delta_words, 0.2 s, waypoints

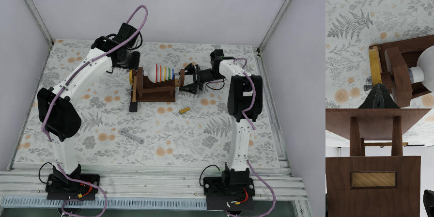R 110 852 628, -93 37 1, 0 1 -100, 84. L -109 733 629, 10 84 54, 99 -1 -17, 0. Camera 956, 3 87 49, 100 -3 0

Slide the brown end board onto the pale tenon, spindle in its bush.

R right 21 down 18 away 5 tipright 4 L left 1 down 5 away 3 tipleft 1
